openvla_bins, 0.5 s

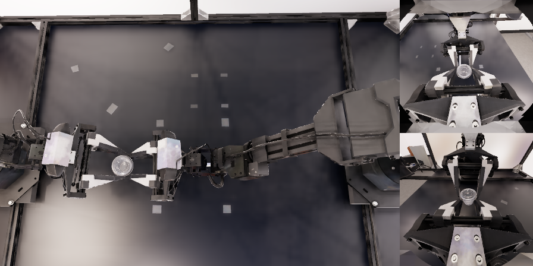R -162 76 714, -97 8 24, -2 -96 27, 32. L -173 71 693, 87 18 46, -6 96 -27, 46. Camera 787, -2 -27 -96

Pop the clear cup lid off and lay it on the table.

128 127 129 128 128 129 94 128 127 129 127 127 125 164
